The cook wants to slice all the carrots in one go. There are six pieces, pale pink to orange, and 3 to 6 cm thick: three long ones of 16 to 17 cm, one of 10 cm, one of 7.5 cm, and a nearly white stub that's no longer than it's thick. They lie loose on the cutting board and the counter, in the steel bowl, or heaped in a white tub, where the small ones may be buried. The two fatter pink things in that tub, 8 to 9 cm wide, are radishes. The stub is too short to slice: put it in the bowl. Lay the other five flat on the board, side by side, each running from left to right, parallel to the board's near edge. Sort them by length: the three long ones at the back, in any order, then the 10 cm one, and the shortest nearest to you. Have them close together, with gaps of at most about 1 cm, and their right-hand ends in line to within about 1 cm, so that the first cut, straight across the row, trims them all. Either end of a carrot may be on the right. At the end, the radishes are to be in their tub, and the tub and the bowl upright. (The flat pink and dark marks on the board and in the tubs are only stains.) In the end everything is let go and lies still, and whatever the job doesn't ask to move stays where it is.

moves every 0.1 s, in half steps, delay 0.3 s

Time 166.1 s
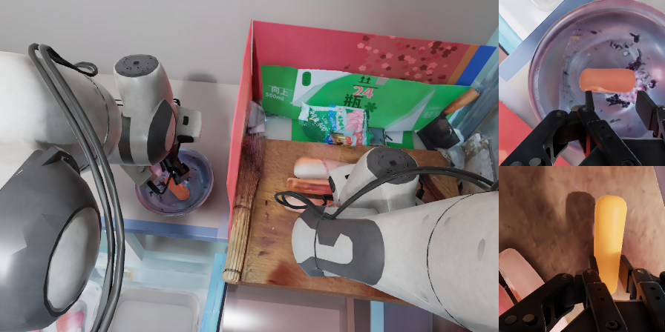C558 R549699323499600502451501413025e552550242 L455697365500600499432500573047e448557275

R491524534495460497490
R489528534493470497490
R489532534493478497490
R492530528493486497490
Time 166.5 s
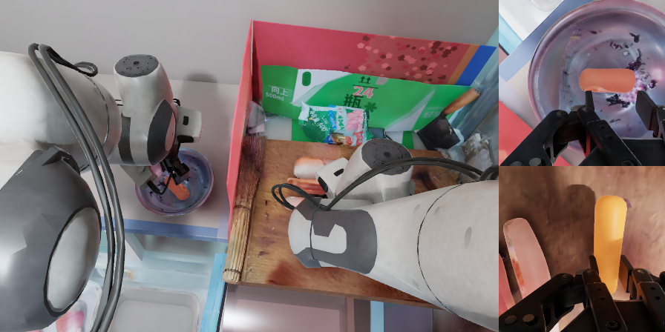C558 R548699326499600503476502403025e551551244 L455697365500600499432500573047e448557275

R495530521494492499490
R498532514494496499490
R498534512
R498534512
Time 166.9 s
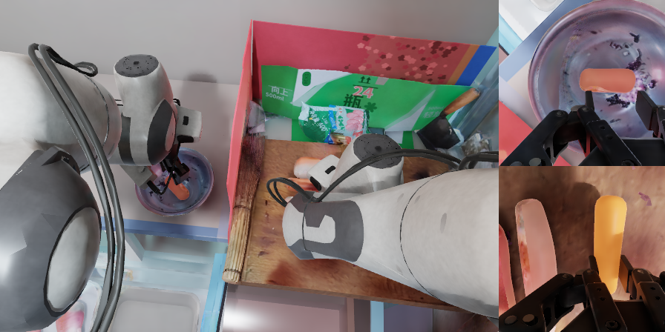C558 R547701330500600502487502401025e549553248 L455697365500600499432500573047e448557275

R498534512
R498528514
R498524514
R498520514
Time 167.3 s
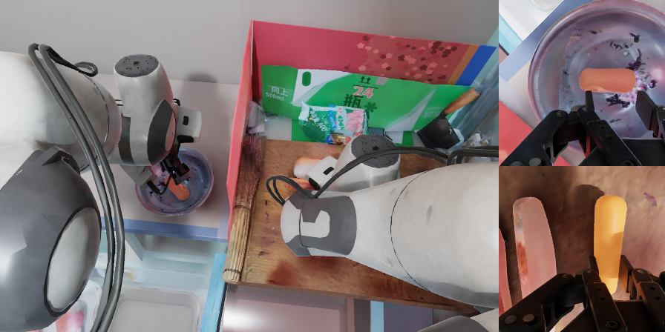C558 R547704330500600501488501401025e548554250 L455697365500600499432500573047e448557275

R498518514
R500516512
R500516512
R500514510
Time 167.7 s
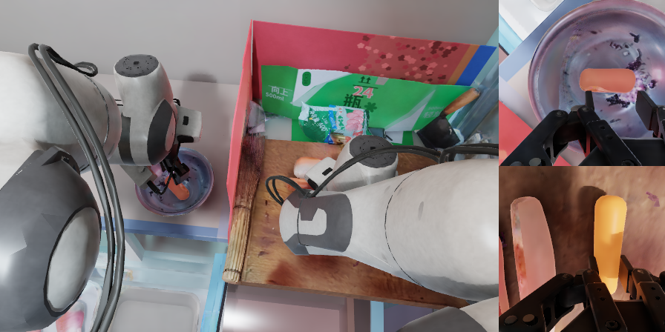C558 R547705330500600500488500401025e547555252 L455697365500600499432500573047e448557275

R499512508
R499508504
hold
hold
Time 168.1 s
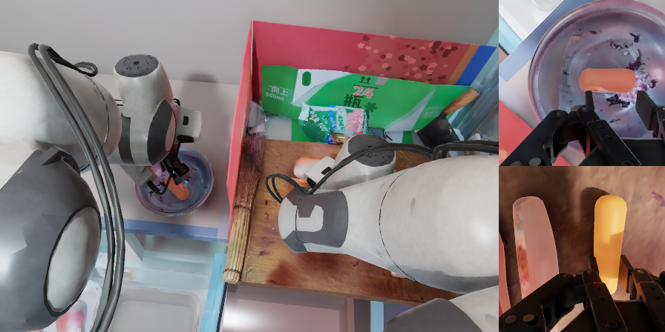C558 R547706331500600500488500401025e547556253 L455697365500600499432500573047e448557275

hold
hold
hold
hold
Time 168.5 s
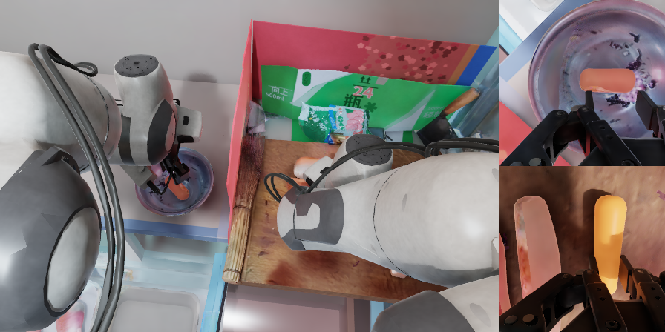C558 R546707332500600500488500401025e546557254 L455697365500600499432500573047e448557275

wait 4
R501498508
R503498518
R503498518
R506502523
R508506523
R510508523
R510508523
R508508523
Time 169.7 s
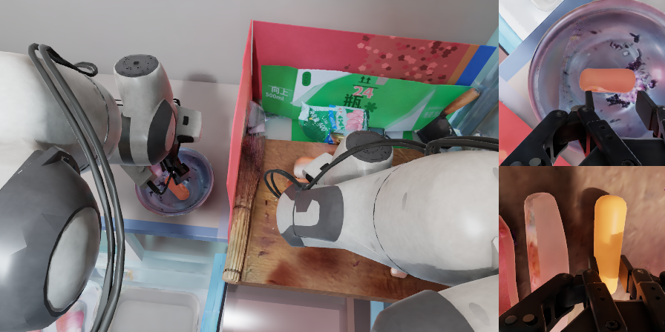C558 R546706334500600501488501401025e546557255 L455697365500600499432500573047e448557275

R507508521
R507508517
R506508513
R506508509
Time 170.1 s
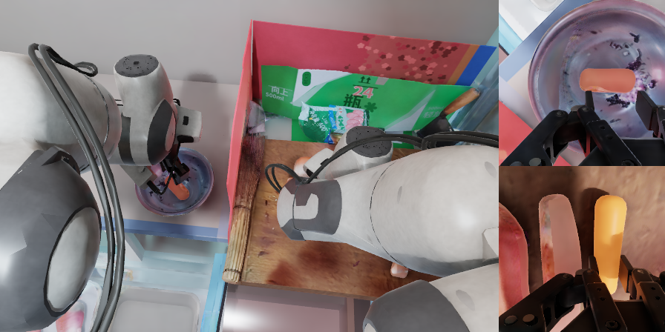C558 R547707337500600502488502401025e546558256 L455697365500600499432500573047e448557275

R505508505
R505508503
R503508504
R502504502
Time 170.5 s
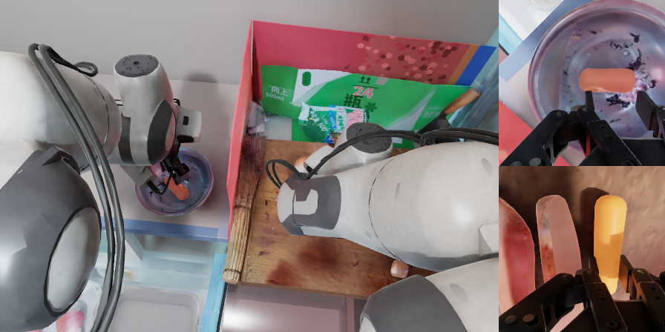C558 R547707339500600501488501401025e545558257 L455697365500600499432500573047e448557275

R500502502
hold
hold
hold
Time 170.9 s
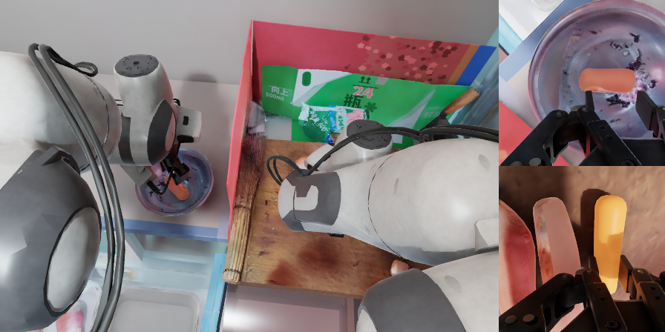C558 R548707339500600500488500401025e545559258 L455697365500600499432500573047e448557275

hold
R500502500502500500514 L500500500500500500540
R500502500502500500505 L500500500500500500540
R500502500502500500505 L500500500500500500538
L500500500500500500529
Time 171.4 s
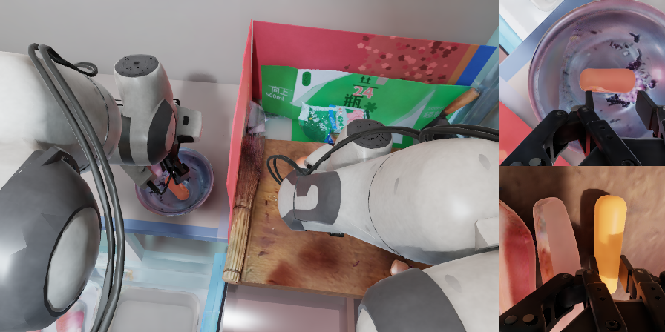C558 R548707339500600499488499401025e545559258 L455697365500600499432500573048e448557275

L500500500500500500520
R500496500 L500500500500500500511
R500494500
R500494498
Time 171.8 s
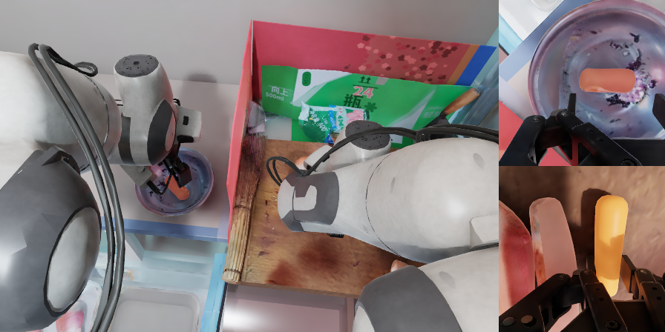C558 R548708339501600500488500401030e545560259 L455697365500600499432500573080e448557275

R500494498
R500494498
R500494498
R500494498
R500494498
R500494498
R499472496
R499450496
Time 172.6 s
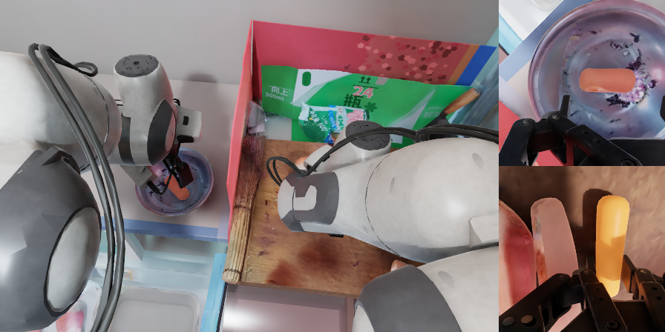C558 R548708339501600500488500401030e545560259 L455697365500600499432500573087e448557275

R505424495
R511404492
R512404486 L500500500
R520406487493502497500
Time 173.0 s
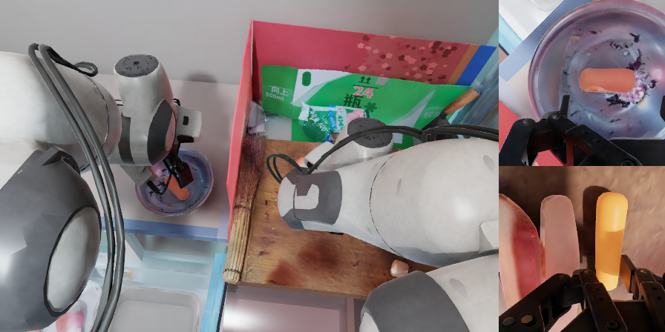C558 R547705341500600502488502401030e546558256 L455697365500600499432500573087e448557275

R528410487493502497500
R535416490493504495500
R544418497493504495500
R549418504493504495500
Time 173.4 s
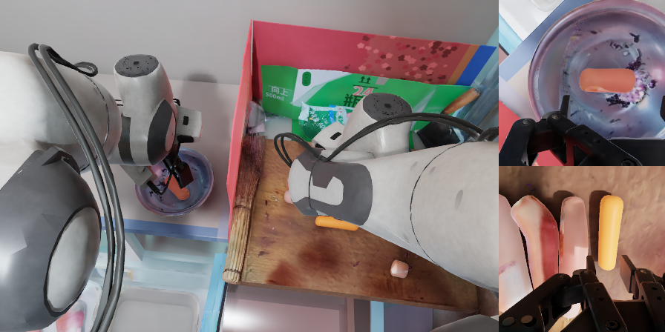C558 R549690342498600503489503401030e550553248 L455697365500600499432500573087e448557275

R552420508493504495500
R558422511493502495500
R565424512493502495500
R567428514493500495500
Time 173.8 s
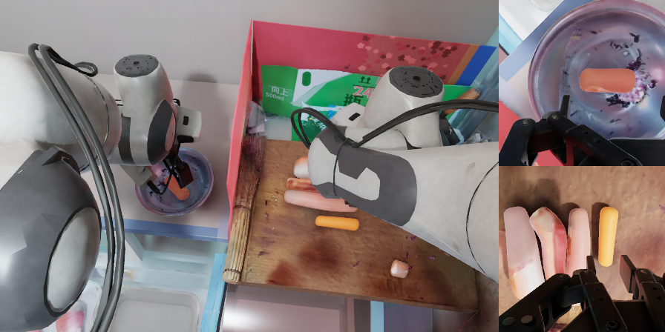C558 R554679343498600503489503401030e554550242 L455697365500600499432500573087e448557275

R569428515493500493500 L498510500
R571430515493498493500 L498522500
R569430515493498493500 L498532502
R572430517493498493500 L500538502
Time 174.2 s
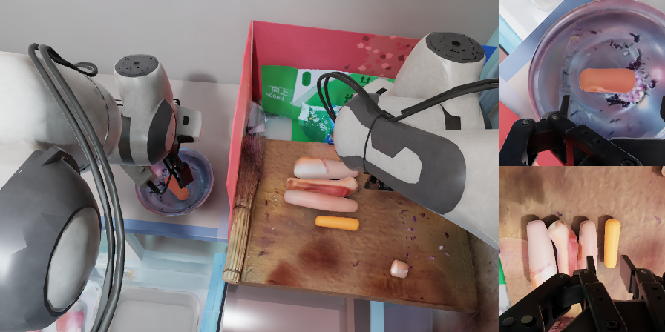C558 R562666346497600503487503401030e558548237 L455698365500600499432500573087e448558275

R572430517493498493500 L500542502
R572432517493498493500 L502540502
R572432517491500493500 L501538504
R574432519491500493500 L501538504
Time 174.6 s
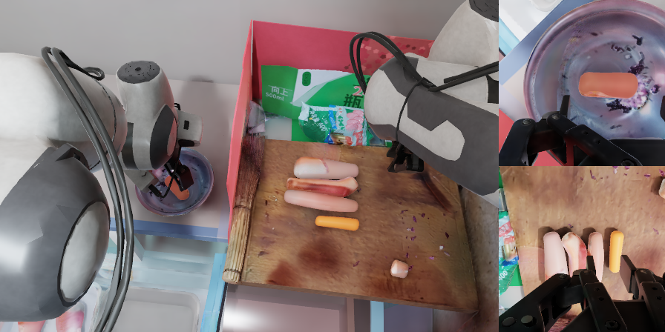C558 R571655349497600503488503401030e560548236 L455702365499600499431500573087e449559277

R572432519491500495500 L499536506
R572434523491500495500 L499536506
R571438525491500495500 L499534508
R565446528491500495500 L499532508
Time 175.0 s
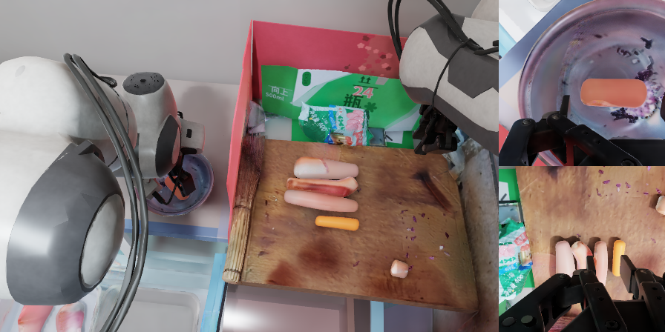C558 R579646352497600503488503401030e562547235 L455707365499600499431500573087e450561280

R546464525491500495500 L499524508
R540474524491500495500 L501518508
R534478521491500495500 L501514508
R533480519491502495500 L501512508
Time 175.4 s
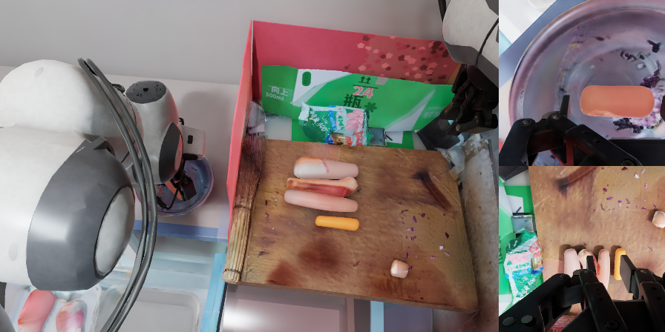C558 R590633354497600504488504401030e563548237 L455713365499600499431500573087e451564283

R531482517491502495500 L501510506
R529486516491502497500 L501508506
R524490512491502497500 L501508506
R522494513491502497500 L501506506
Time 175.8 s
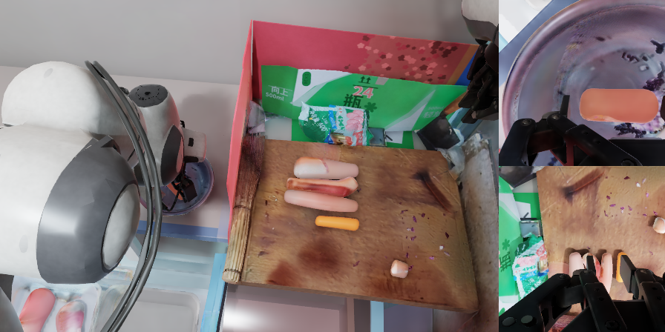C558 R594628356498600504489504401030e563549239 L455715365499600499431500573087e452566285

R520494511491502497500 L501506506
R518494511491500497500 L501506506
R518496509491500497500 L501506506
R515500508491502495500 L501504506
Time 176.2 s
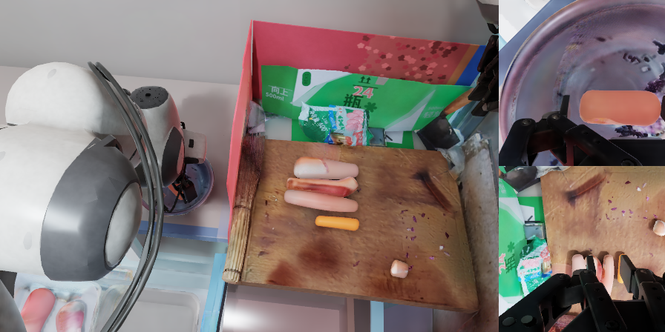C558 R597625357498600504489504401030e563549241 L455716365499600499431500573087e452566286

R511504506491502495500 L501502506
R509508507491502497500 L501502506
R509508505491502497500 L501500506
R509508505491502497500 L499500504
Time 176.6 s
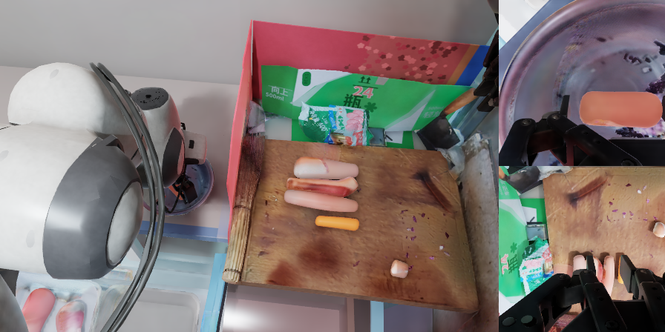C558 R599623358498600504489504401030e563550242 L455717365499600499431500573087e452567286

R507508503491502497500
R505508505491502497500
R503506506495500497500
R501502504
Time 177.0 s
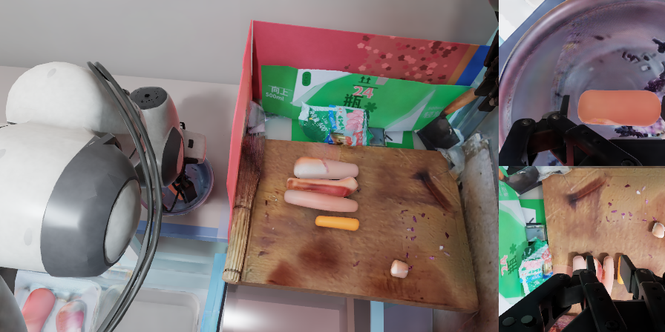C558 R599623358498600503489503401030e563550243 L455717365500600499432500573087e451567286

hold
R500496498
R499496496
R499498496
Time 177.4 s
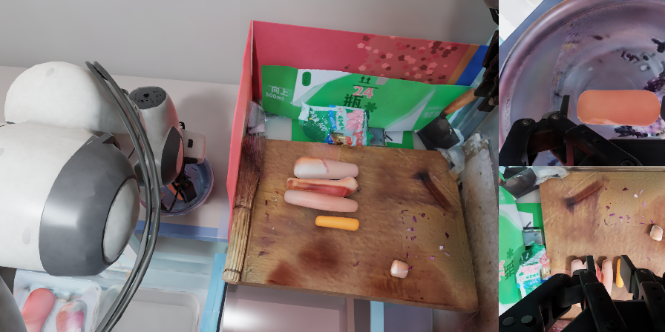C558 R600624359500600500489500401030e562551246 L455717366500600499432500573087e451567286

R497500496
R497500496
R497500496
R499500496
